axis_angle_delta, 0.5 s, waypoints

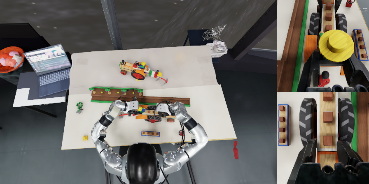R 289 -124 120, 4 53 -85, 100 -10 -1, 31. L 300 0 145, -7 -80 -60, -100 8 1, 29. Camera 77 4 1031, 37 1 -93, -3 -100 -2

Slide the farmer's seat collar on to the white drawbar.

right position: 0.0 0.3 0.0; rotation: 0.39 -0.42 0.82 1.1; gripper: 1.8
left position: 0.0 1.1 0.0; rotation: -0.31 -0.07 -0.95 0.8; gripper: 1.6
